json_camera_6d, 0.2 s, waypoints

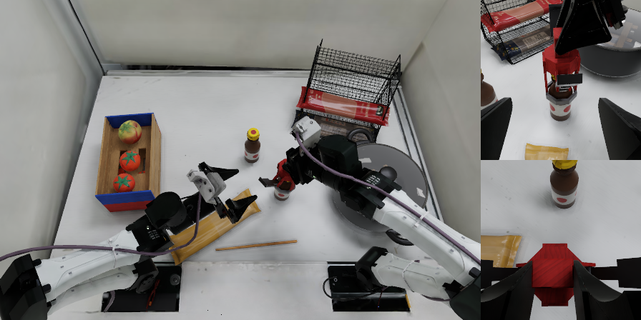R 131 5 856, -55 -35 76, 78 -54 32, 32. L 5 60 796, 83 -52 20, 55 73 -41, 79. Camera 951, 1 -49 -87
{"right": {"position": [0.131, 0.005, 0.856], "rotation": [-0.296, -0.767, -0.569, 0.781, -0.537, 0.318], "gripper": 0.032}, "left": {"position": [0.005, 0.060, 0.796], "rotation": [-0.066, -0.452, -0.889, 0.550, 0.727, -0.411], "gripper": 0.079}}

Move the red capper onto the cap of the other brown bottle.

{"right": {"position": [0.131, 0.009, 0.863], "rotation": [-0.296, -0.768, -0.568, 0.781, -0.537, 0.319], "gripper": 0.000}, "left": {"position": [0.005, 0.060, 0.796], "rotation": [-0.066, -0.452, -0.889, 0.550, 0.727, -0.411], "gripper": 0.080}}
